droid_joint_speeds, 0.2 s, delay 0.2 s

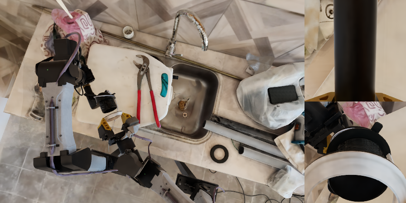R joints 71 96 57 31 28 45, 233 213 250, 72 68 -12, 45 -60 -66, 76. L joints 20 107 109 -80 -10 -19, 356 392 211, 13 24 -96, 65 -75 -10, 27. Camera 258 67 858, 12 3 -99, 26 -97 0

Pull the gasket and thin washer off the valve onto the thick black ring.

[-0.02, -0.35, -0.23, -0.37, 0.00, 0.18, 0.24, 0.00, 0.00, 0.00, 0.00, 0.00, 0.00, 1.00]
